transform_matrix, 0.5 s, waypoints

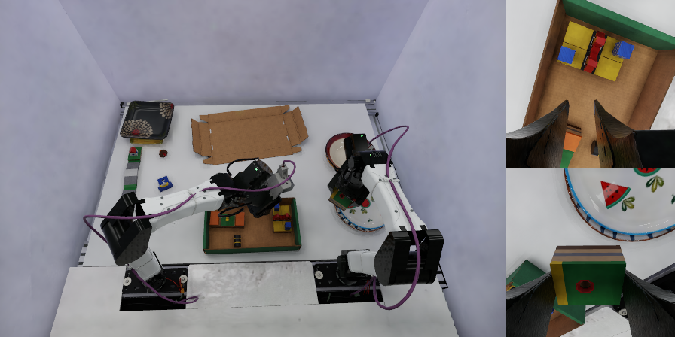R 223 -306 125, 20 -17 -97, -66 -75 -1, 62. L 195 -54 108, 15 -60 -79, -93 -35 8, 26. Camera -158 4 953, 51 -2 -86, -3 -100 1
right matrix: 0.722 -0.663 0.197 0.223 -0.642 -0.748 -0.167 -0.306 0.258 -0.006 -0.966 0.125; gripper: 0.062
left matrix: 0.320 -0.935 0.153 0.195 -0.723 -0.346 -0.598 -0.054 0.612 0.081 -0.786 0.108; gripper: 0.026

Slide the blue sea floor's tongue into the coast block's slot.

right matrix: 0.979 -0.033 0.200 0.206 -0.038 -0.999 0.021 -0.226 0.199 -0.028 -0.980 0.118; gripper: 0.021
left matrix: 0.808 -0.510 0.296 0.240 -0.409 -0.846 -0.341 0.083 0.424 0.155 -0.892 0.115
